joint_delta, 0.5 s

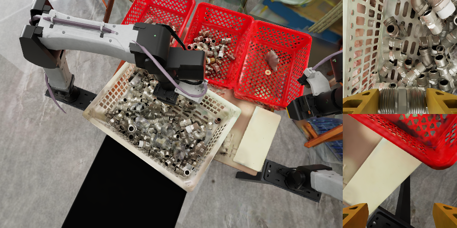R joints 27 73 68 -79 -6 -8, 188 -333 183, 5 14 -99, 57 -82 -9, 58. L joints -77 111 105 -74 -1 14, 99 49 179, 7 -18 -98, -100 1 -7, 41. Camera -127 -21 769, 26 9 -96, 36 -93 1

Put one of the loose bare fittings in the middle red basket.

R704514500546509780514 L593601644485496596459
